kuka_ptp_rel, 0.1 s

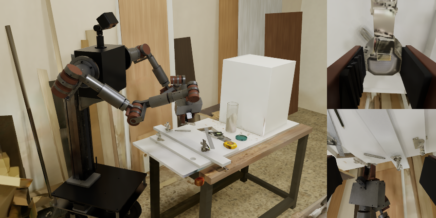R joints -38 102 101 -58 22 113 82, 501 -9 234, -24 52 -82, -86 -51 -7, 72. L joints -115 -75 137 -114 -30 108 -44, 424 242 98, 8 -10 -99, -43 -90 5, 30. Camera 941 -1617 887, -32 88 -34, 94 34 0

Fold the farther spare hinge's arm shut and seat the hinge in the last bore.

R: GRIP(72.0)
L: PTP_REL {A1 -2.04, A2 -2.62, A3 1.90, A4 1.34, A5 1.38, A6 -2.54, A7 5.53}
L: GRIP(24.5)
